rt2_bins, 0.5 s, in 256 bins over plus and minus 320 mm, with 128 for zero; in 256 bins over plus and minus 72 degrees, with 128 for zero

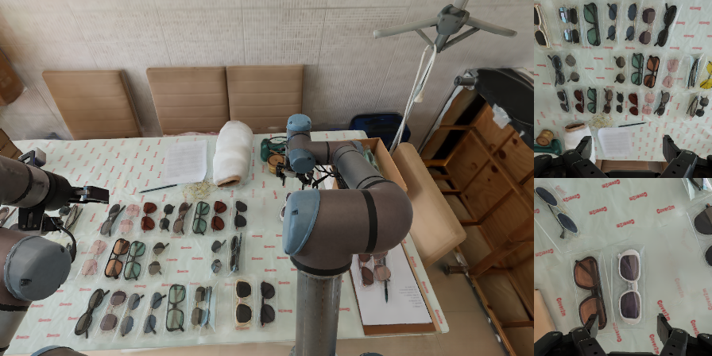R 661 -186 117, -1 0 -100, 36 93 0, 74. L 365 361 439, 48 -2 -87, -1 100 -3, 88. Camera -70 -62 989, 66 -2 -75, -4 -100 -1

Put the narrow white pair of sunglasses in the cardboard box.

0 128 128 128 128 128 127 40 128 128 128 128 128 128 0
